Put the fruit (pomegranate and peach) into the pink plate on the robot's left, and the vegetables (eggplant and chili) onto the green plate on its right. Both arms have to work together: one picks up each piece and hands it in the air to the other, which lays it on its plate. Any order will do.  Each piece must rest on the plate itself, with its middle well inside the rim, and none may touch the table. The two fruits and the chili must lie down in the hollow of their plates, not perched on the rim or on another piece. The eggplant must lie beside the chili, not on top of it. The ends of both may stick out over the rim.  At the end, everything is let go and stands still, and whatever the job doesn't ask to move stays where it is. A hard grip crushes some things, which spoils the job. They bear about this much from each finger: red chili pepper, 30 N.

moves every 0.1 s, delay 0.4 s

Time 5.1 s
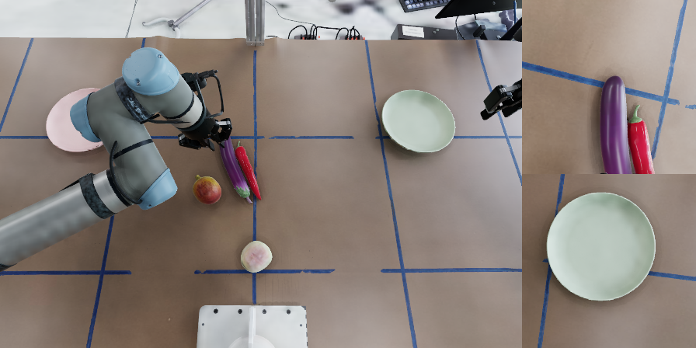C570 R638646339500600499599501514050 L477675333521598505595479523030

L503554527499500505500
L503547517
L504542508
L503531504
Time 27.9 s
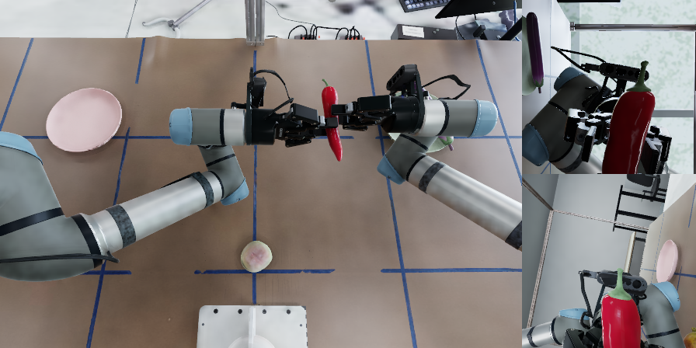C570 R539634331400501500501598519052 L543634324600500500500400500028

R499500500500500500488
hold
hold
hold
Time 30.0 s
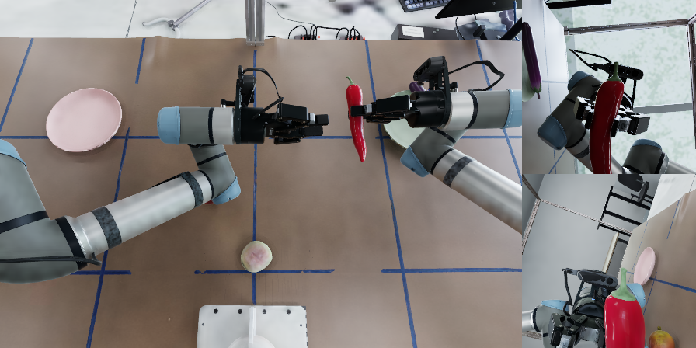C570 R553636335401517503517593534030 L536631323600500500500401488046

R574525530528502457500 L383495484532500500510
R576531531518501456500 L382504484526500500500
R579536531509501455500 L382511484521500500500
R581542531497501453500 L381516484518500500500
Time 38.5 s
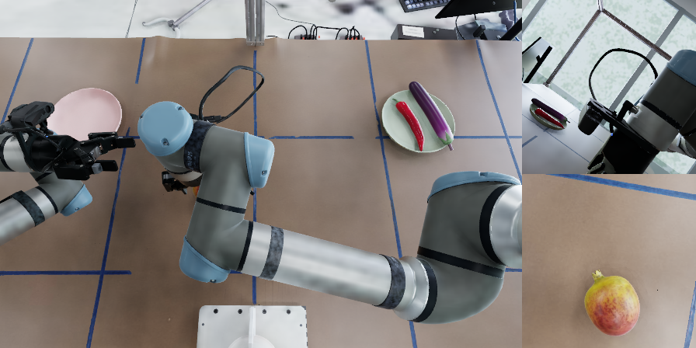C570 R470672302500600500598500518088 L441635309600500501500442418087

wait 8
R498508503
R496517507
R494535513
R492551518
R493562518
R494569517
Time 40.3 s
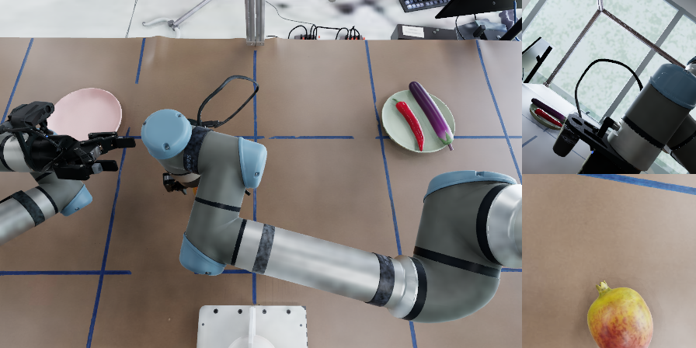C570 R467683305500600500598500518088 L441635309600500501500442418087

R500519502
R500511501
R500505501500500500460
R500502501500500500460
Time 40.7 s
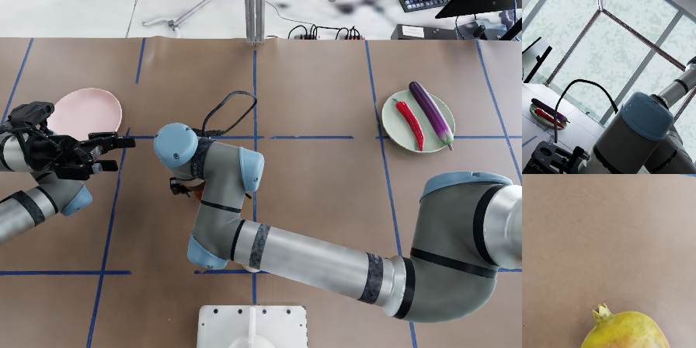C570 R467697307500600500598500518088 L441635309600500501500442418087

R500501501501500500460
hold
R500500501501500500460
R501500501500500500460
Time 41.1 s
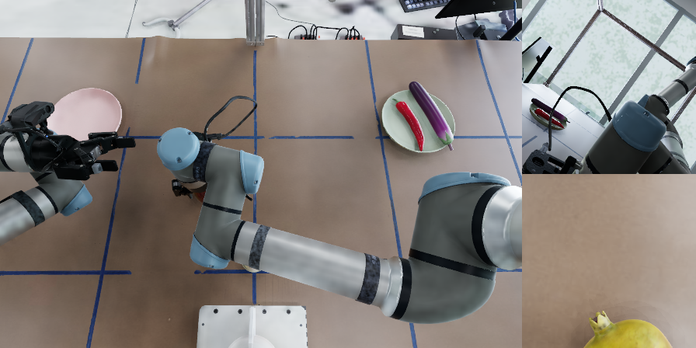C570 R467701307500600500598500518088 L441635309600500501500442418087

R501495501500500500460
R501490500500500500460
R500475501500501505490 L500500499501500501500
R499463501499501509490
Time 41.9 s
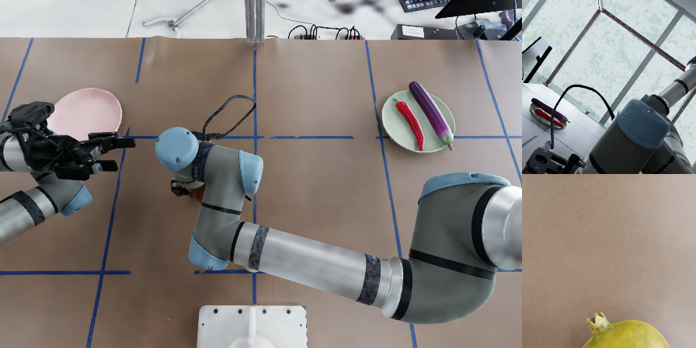C570 R466698307499600500598501518074 L441635309600500501500442418087

R491410503495505565490
R492406502494505568490
R494404502494505570490
R495402502494505572490
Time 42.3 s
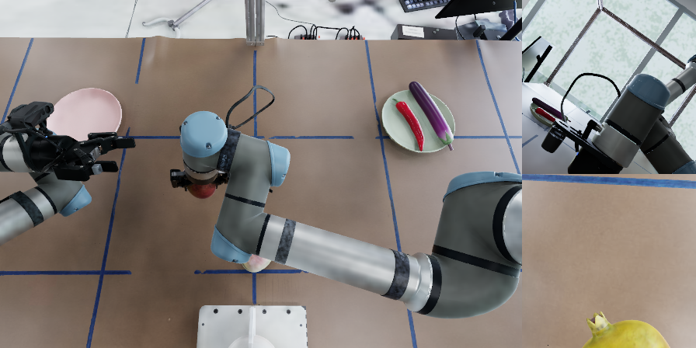C570 R464684307474597498595526514074 L441635309600501501501443418087

R496405502494505571490
R498405502494505572490
R500417502494505563490
R501426501495504555490
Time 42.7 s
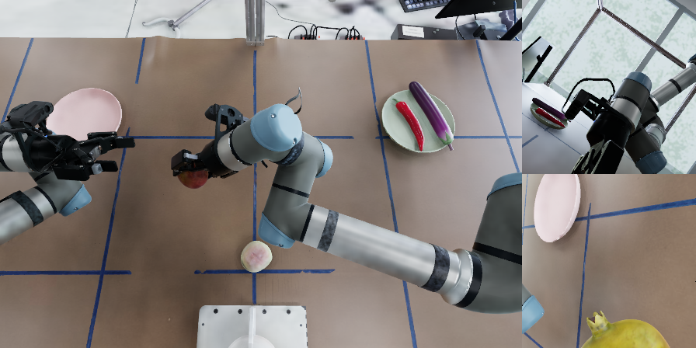C570 R460664308429571497570571509074 L441634309600501501501443418087

R503445499496502541490
R504464498497501527490
R504480499498500515490
R503491499499500508490
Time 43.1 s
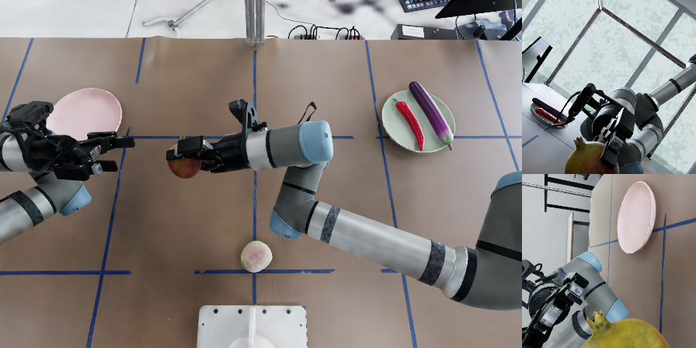C570 R457646309405530499530595504074 L441634309600501501501443418087

R502496500499500504490
hold
hold
hold
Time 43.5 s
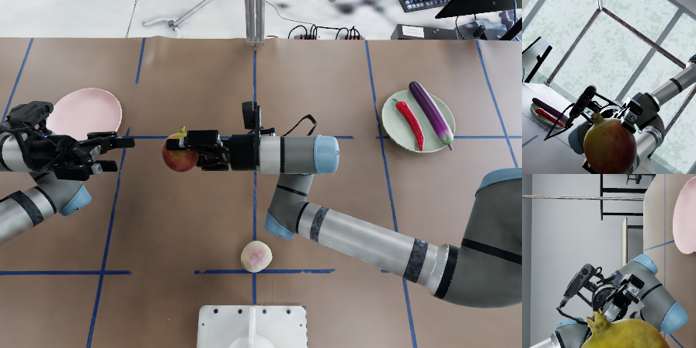C570 R458635309400503500503600500074 L441634309600501501501443418087

hold
hold
L509500501
L518500503
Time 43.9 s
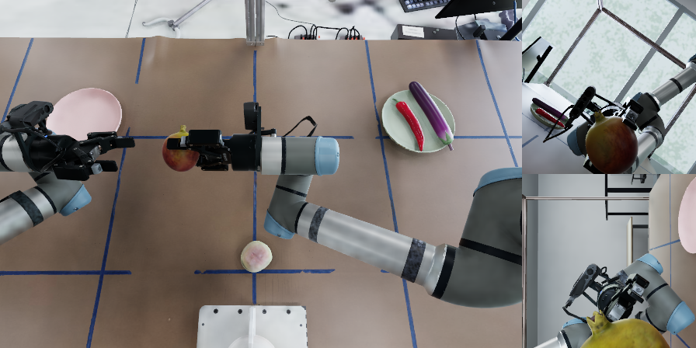C570 R458634309400500500500600500074 L441634309600501501501443418087

L536499505
L552499506
L564499506
L571499505
L566499503
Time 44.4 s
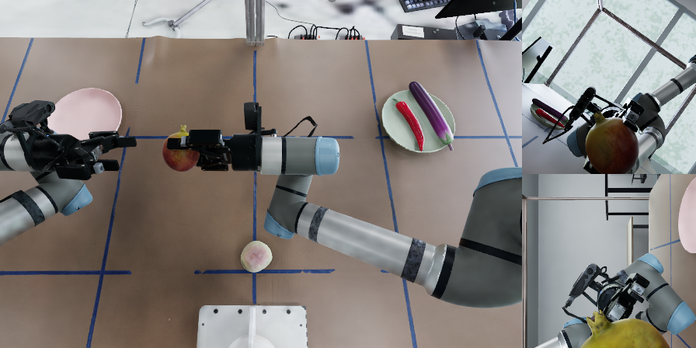C570 R458634309400500500500600500074 L442634309600500501501443418087

L559499501
L545500500
L532500499
L520501499
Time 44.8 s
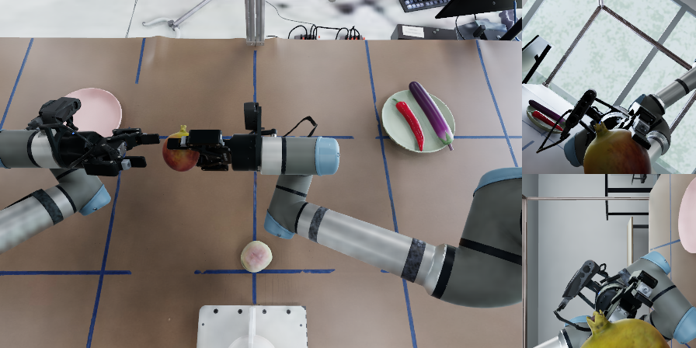C570 R458634309400500500500600500074 L456634311600501501501443418087

L511501499
L506501499500500500460
L503500499500500500460
L502500499500500500460
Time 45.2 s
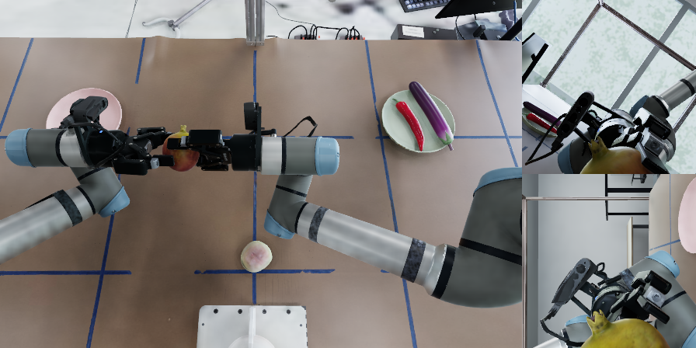C570 R458635309400500500500600499074 L468634312600500501501443418087

hold
L501501500500500500460
L501501500500500500460
R500499499500500500514 L501501500500500500460
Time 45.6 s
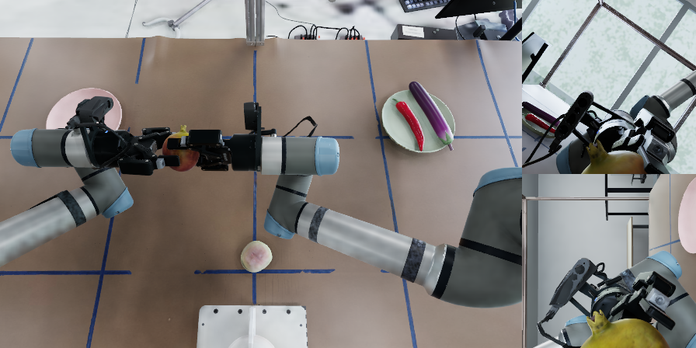C570 R458635309400500500500600500074 L470634311600500501501443418080

R500499499500500500514
R500499499500500500514
R500499499500500500514
R500499499500500500514 L495501500
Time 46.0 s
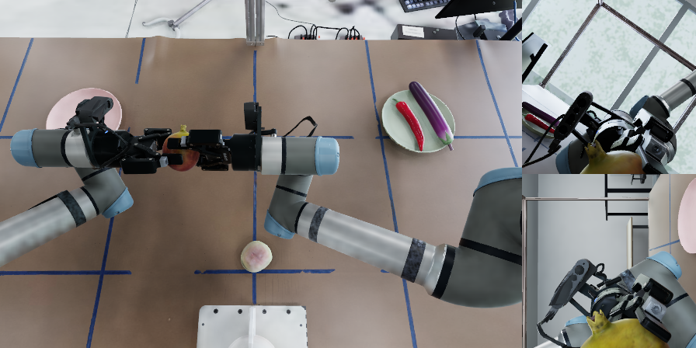C570 R458635309400500500500600500074 L470634311600500501501443418073

L489500499
L474501500499500501490
L459502502
L442506510498499508490
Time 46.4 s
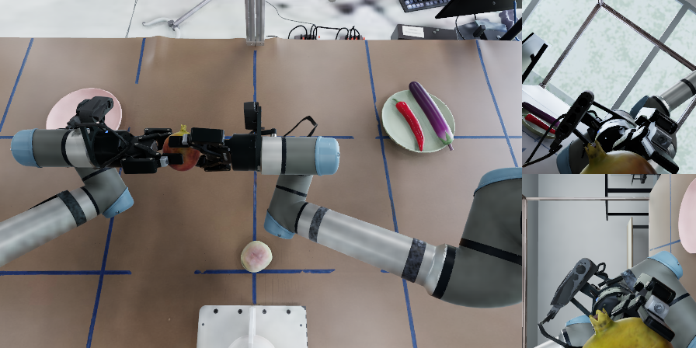C570 R458634309400500500500600500088 L470634312600500501501443418073

L430510518497498513490
R504505496499500496500 L420519532495495523490
R507508492497501492500 L413526544493493531490
R517517481493503482500 L408532554492491539490
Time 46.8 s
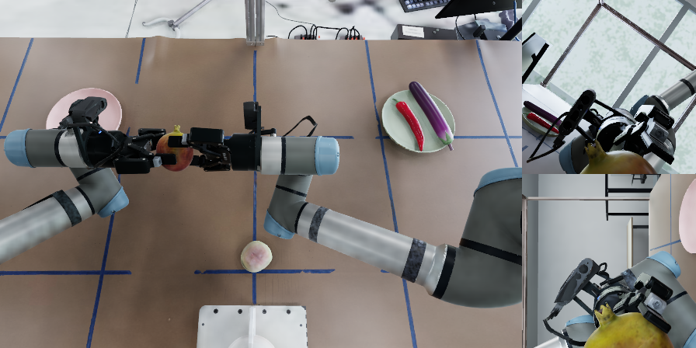C570 R458634309400500500500600500088 L465634312600501501501443418073

R525525471490504474500 L405536560490490543490
R536535458486506463500 L403538564490490546490
R546542449482507455500 L401538565489489547490
R553547442480508448500 L400538565489489547490
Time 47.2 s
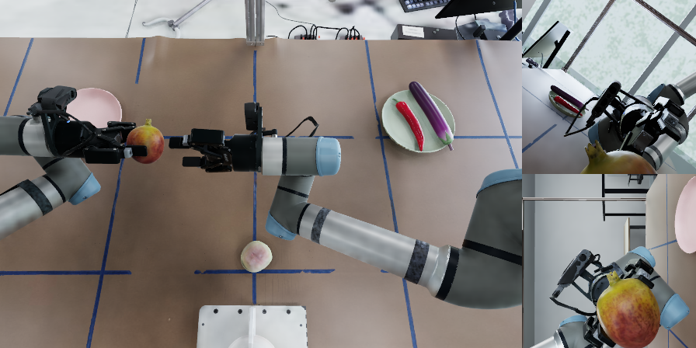C570 R459635308400503500503600499088 L447638318598517504513441420073

R558550437478509445500 L400537565488489547490
R562551434478510443500 L400537564488489547490
R565552432477510441500 L399537564488489547490
R567553430476510439500 L397538565487489549490
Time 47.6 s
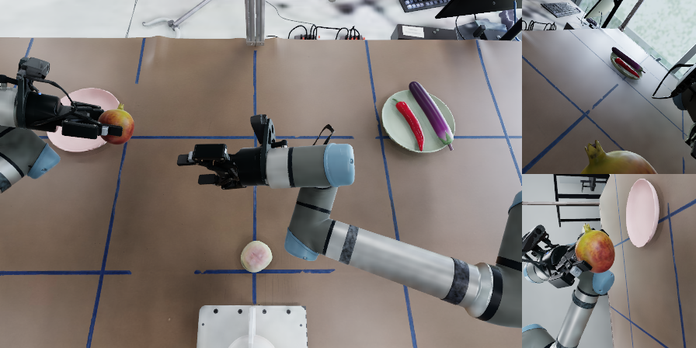C570 R466643300405531503530595488088 L425648334584553509542446427073

R569553429476510438500 L392540567487489551490
R567550431477510441500 L392539565487489551490
R563545435478509444500 L393537564487489551490
R552535446482508454500 L406531553488491544490
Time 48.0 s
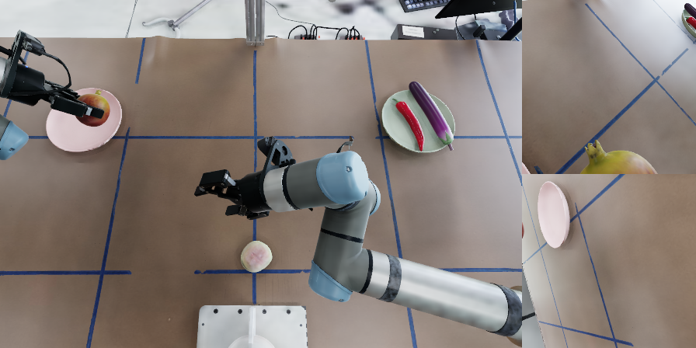C570 R478655286427568501565570470088 L404657349559580510566460436073

R541526457486506464500 L421525541489493537490
R526515472491504477500 L446515525492496525490
R515508483495502487500 L467507514495498515490
R507504491497501493500 L483503507498499508490
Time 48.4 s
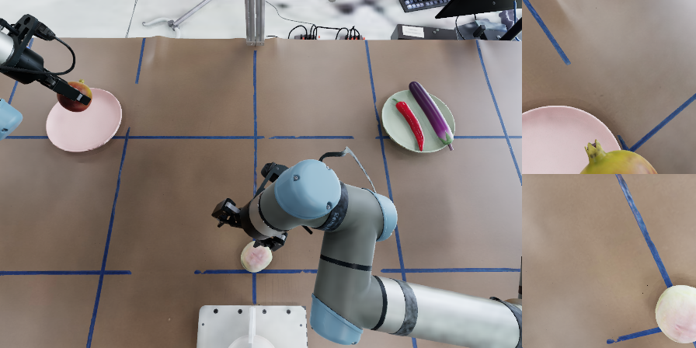C570 R493667271466593490585527455088 L383666365527596507582482445073

R502502496499501497500 L491500504499499504490
L496500502
L498499501
hold
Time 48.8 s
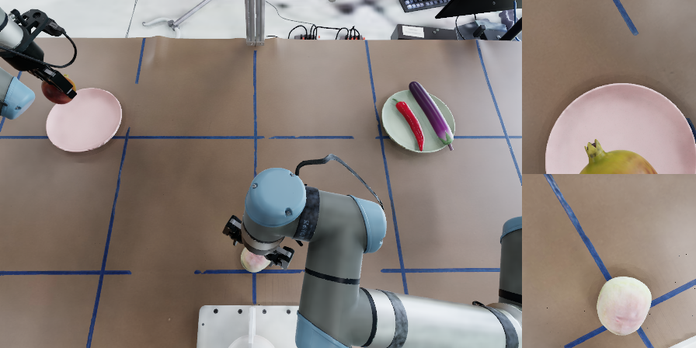C570 R501672263488598483587502451088 L368670372502600500586498450073

hold
hold
hold
hold
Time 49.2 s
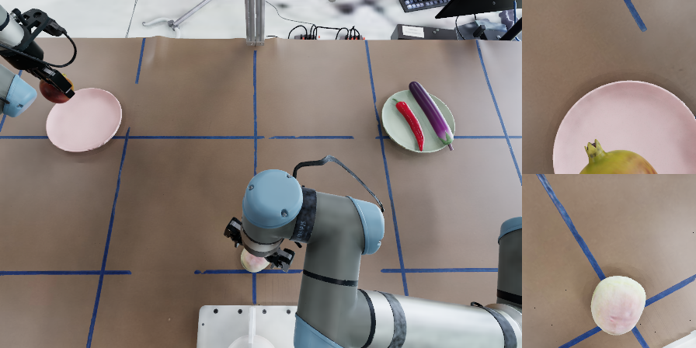C570 R501673262490598482587500450088 L367671372500600500587500450073

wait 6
R502509502 L502508503
R503518504 L505516505
R504537506 L509533510
R505553508 L513550513
R504564506 L514562514
R502571503 L514569514
R501566498 L511564510
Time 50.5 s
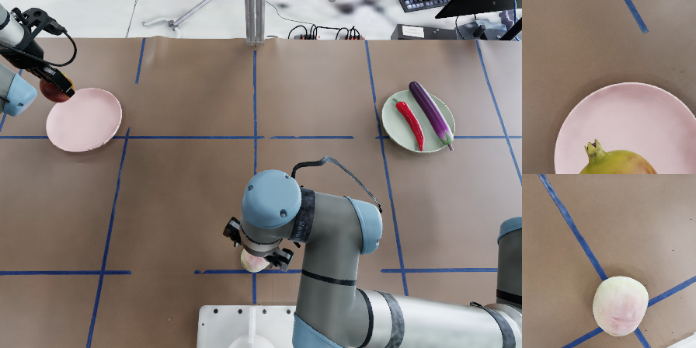C570 R501674263489598482587500450088 L367671373500600500587500450073

R499559495 L508556506
R499544495 L505542502
R500532496 L503530500
R500520497 L502519499
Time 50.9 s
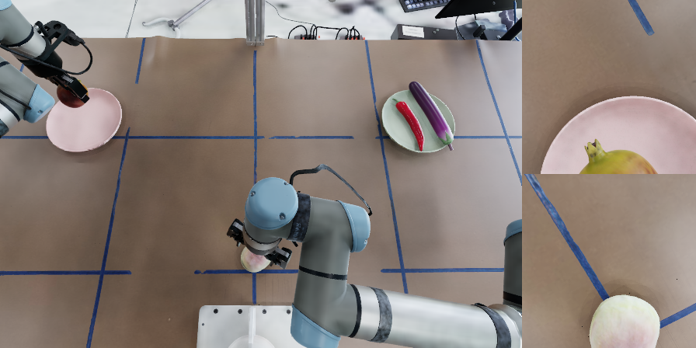C570 R501688264489598482587500450088 L370684377500600500587500450073

R501512498 L501512499
R501506499499500499460 L501507499500500499514
R501503499499500499460 L500505499500500499514
R501502499500500499460 L500503499500500500514
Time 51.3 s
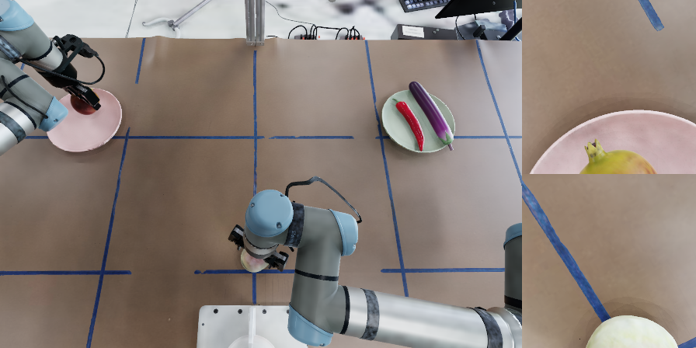C570 R501699263489598482587500450088 L371695378500600500587500450073

L501503498500500500514
R500500500500500500460 L501502498500500500511
R501500500500500500460 L501502498
R500497500500500500460 L500497498
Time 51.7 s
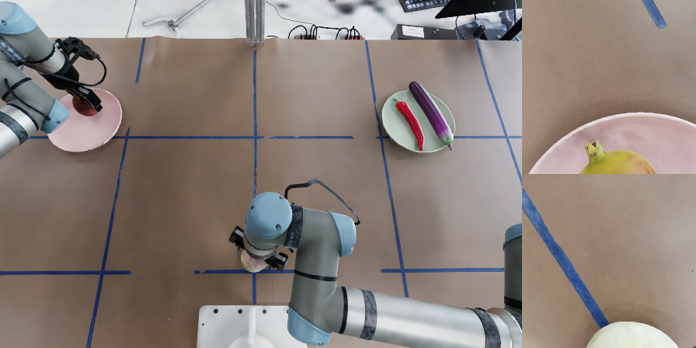C570 R501701263490598482587500450083 L371697379500600500587500450075

R500493500500500500460 L500491498
R499485502500500502490 L500478497500501499500
R498476505501500503490 L500465496
R492465514503499509490 L509453489505506494500
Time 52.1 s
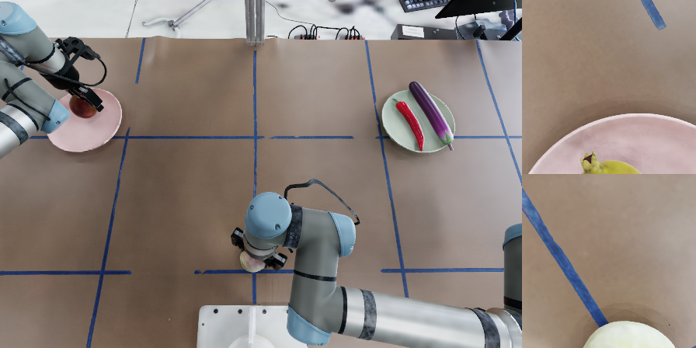C570 R501701263490598482587500450066 L372697379500600500587500450087

R487456522506498514490 L518445483510511490500
R477449535509496523490 L534443471519519483500
R469443546512495530490 L547443461526526476500
R462439556515494537490 L559445452531532471500
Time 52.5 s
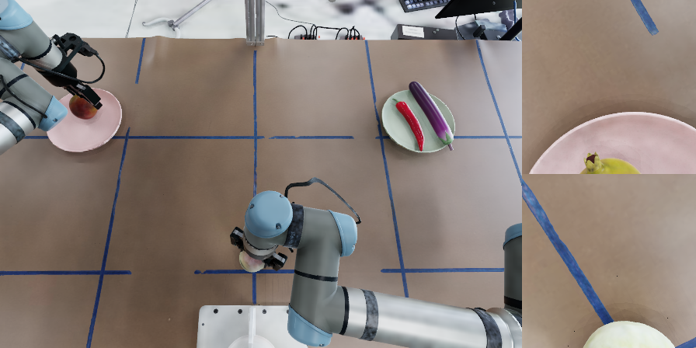C570 R501698263489598482587501450066 L372692378501600501586500450087

R458437562517493541490 L567446445535535467500
R456435566518493544490 L572447439537538465500
R456435568518492545490 L574447436538539464500
R456434568518492546490 L574446435539540463500
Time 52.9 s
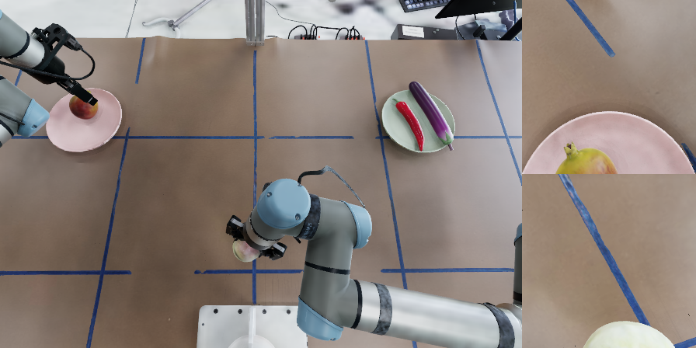C570 R495687270473595487586518453066 L379679374514598514579498438087

R457434568518492546490 L574446434539540463500
R456433568519492547490 L573447433539540463500
R457432568519492547490 L572448433539540463500
R457433568519492547490 L572447433539540463500
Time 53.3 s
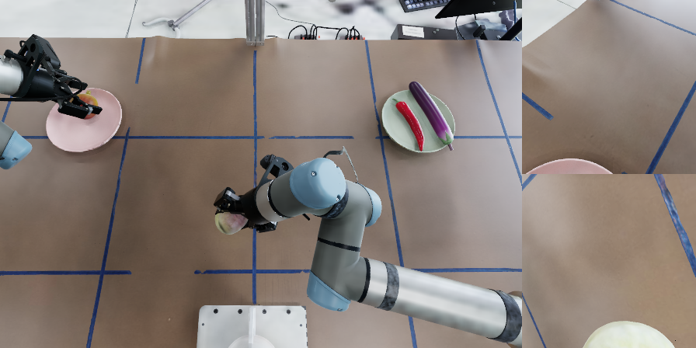C570 R484672286441581497576554463066 L397666362547582533555501417087

R458433567518492546490 L572447433539540463500
R462438561517493542490 L567450437537538465500
R466443556515494539490 L562454440535536467500
R474454544512495531490 L550463451528529473500
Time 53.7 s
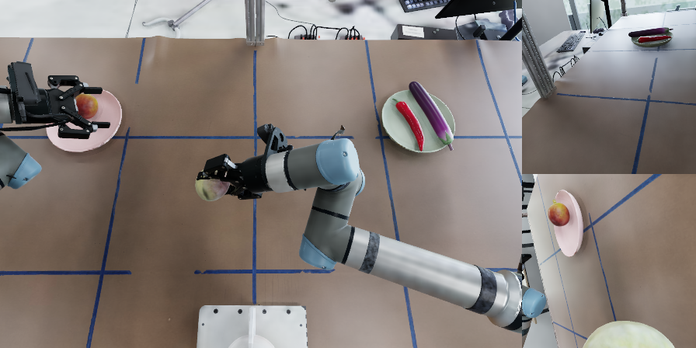C570 R472657302415552503550584478066 L415652347579551533528519406087

R481463535509496524490 L539472461522523478500
R488475523506497516490 L525482474515515486500
R494484514504499510490 L515490484509509491500
R497491508502499505490 L508496491505505495500
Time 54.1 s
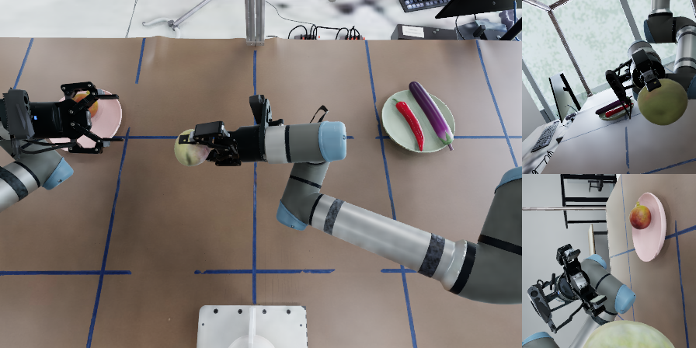C570 R462642317402518502518598493066 L432640332597517515506544410087

R499495505 L504499495502502498500
R499497503 L502501497
R500498502 L501501498
R500498502 L501501498
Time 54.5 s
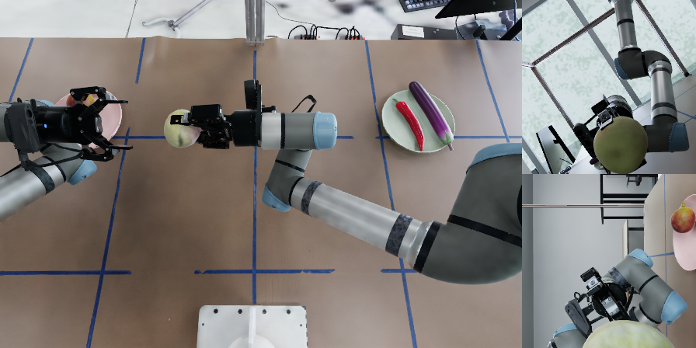C570 R458636323400502500502600499066 L440634325600501502500556417087

R500499502 L501502499
R500499502 L500502499
L500502499
L500502499
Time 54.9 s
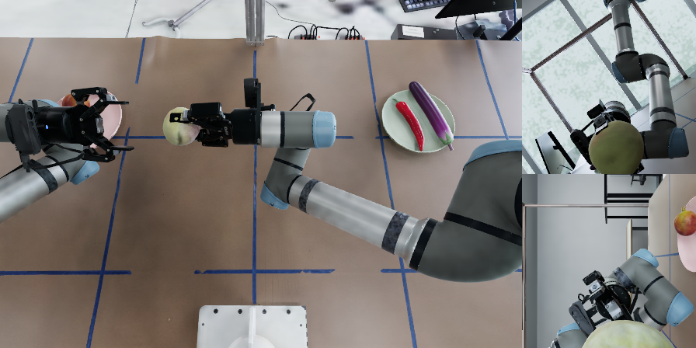C570 R458635324400501499501600500066 L440634324600500500500558418087

L500502499
L500502499
L500502499
L500502499
L499502499
L499502499
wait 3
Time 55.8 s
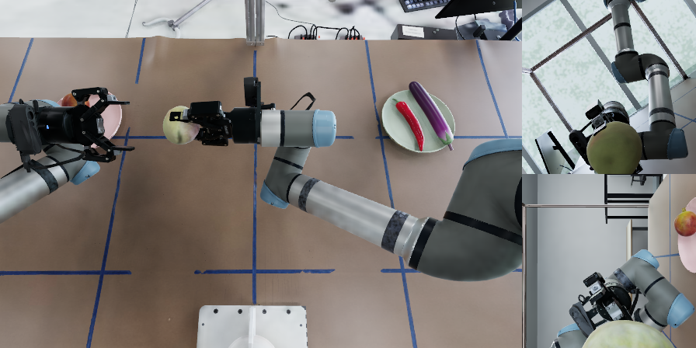C570 R458635324400501499501600500066 L441634324600500500500557418087

hold
L508500500
L517499501
L535499501
L552497502
L564497502
L571497501
L566497501
L559497500
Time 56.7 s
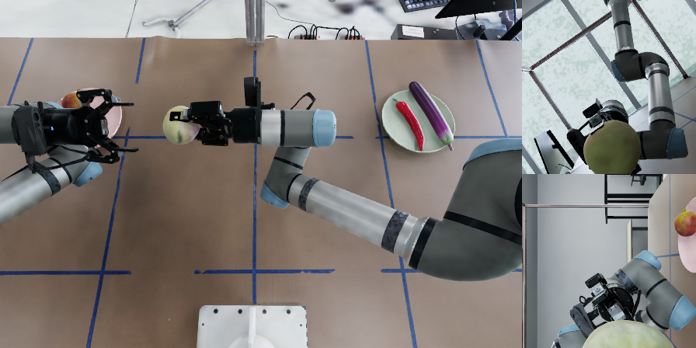C570 R458635324400501499501600500066 L444635324600501501500557418087

L544497500
L532498500
L521498500
L513498500
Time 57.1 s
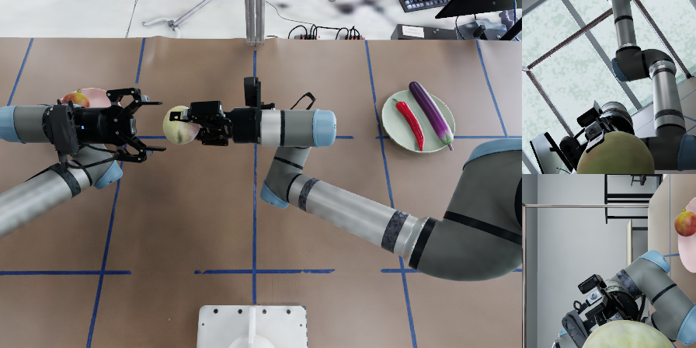C570 R458635324400501499501600500066 L459634325600501501500557418087

L507498500500500500460
L504498500500500500460
L503498500500500500460
L503498500
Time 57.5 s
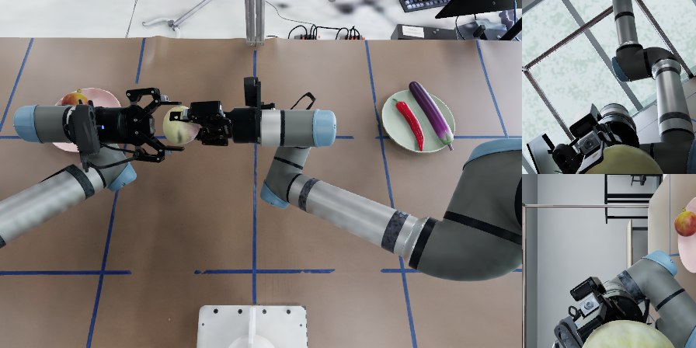C570 R458635324400501499501600500066 L467634325600500501500557418087

L502498499500501500460
L502499499500501500460
R500500500500501500522 L502499499500501500460
R500499500500501500522 L502499499500501500460
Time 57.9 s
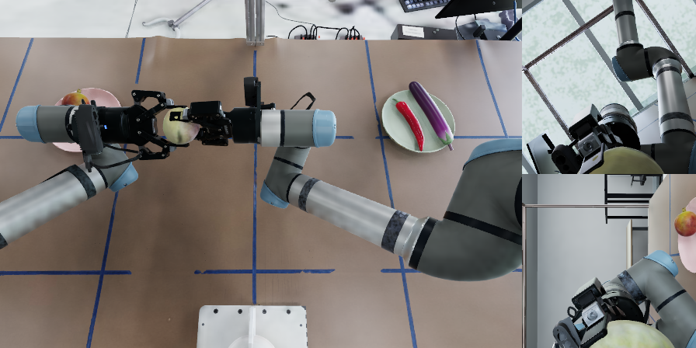C570 R458635324400501499501600500066 L468634325600500501500557418070

R500499500500501500522 L502499499
R500499501500501500522 L501499500
R499499501500500500521 L495499500
R500501500500500500505 L489499500
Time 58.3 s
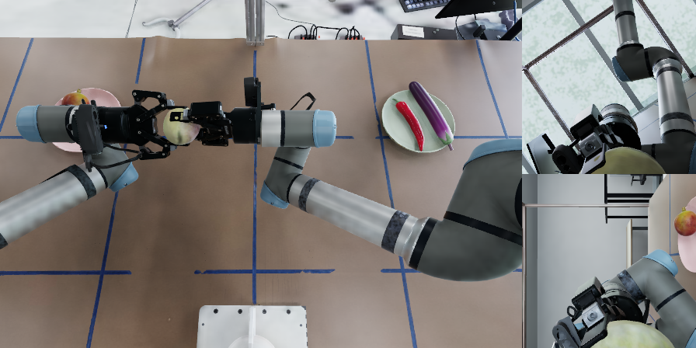C570 R458635324400501499501600500066 L468634325600501501500557418068

L473500501500499500490
L457501503499498501490
L439506507495494507490
L425511511490490513490
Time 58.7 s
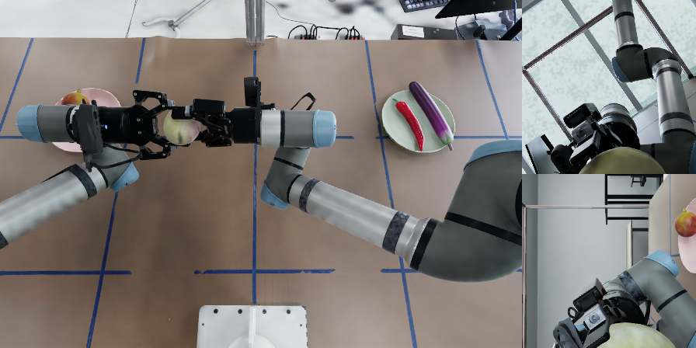C570 R458634324400500500500600500088 L469634325600500500500557418068

R506500500 L412521517482482523490
R513500500 L403529523476476531490
R529500500 L397536527471471538490
R543500500 L393540529468467543490
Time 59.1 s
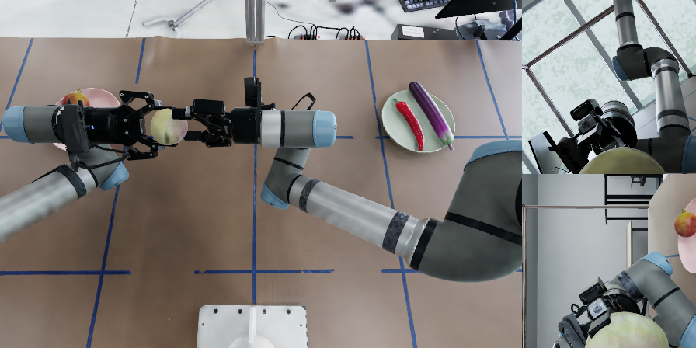C570 R458634324400501500501600500088 L460635325600502502500556417068

R555499501 L390542530466465545490
R561499501 L388543530464464546490
R556499501 L387543529464463547490
R548499501 L386543528463463547490
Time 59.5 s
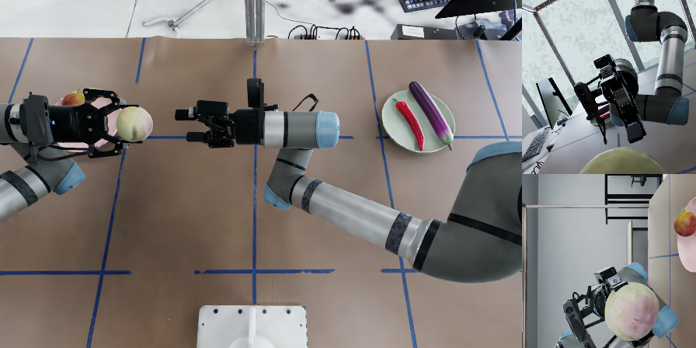C570 R461635324400500500500600500088 L438641330595527517504541409068

R533499501 L385542527463463547490
R521499501 L383543526463462548490
R512499501 L385541525463463547490
R507499501 L386540523464463546490
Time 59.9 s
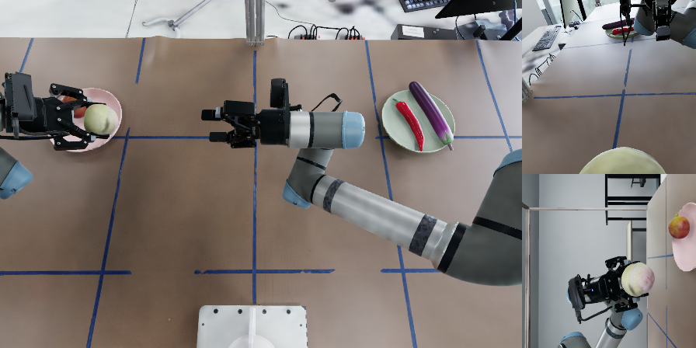C570 R474635324400500500500600500088 L413652338570566528521518404068

R503499501 L401533519468468540490
L416526515473473534490
L439517509480481525490
L462509504488488515490
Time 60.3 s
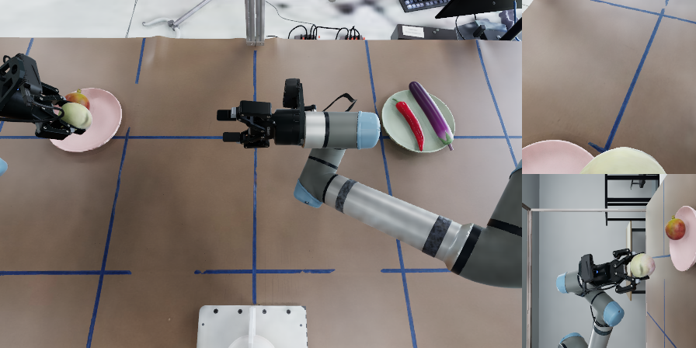C570 R480635324400500500500600500088 L390662345536591521542505410068

L480503502493494508490
L490500502497497504490
L495499502
L498499502
